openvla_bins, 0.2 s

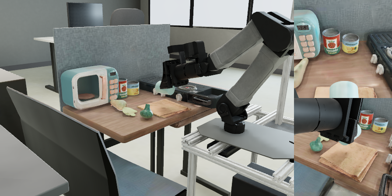R 76 -46 1100, -59 6 81, 79 -18 59, 41. Camera 379, 0 -96 -29

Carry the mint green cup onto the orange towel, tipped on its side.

126 126 128 107 133 111 0
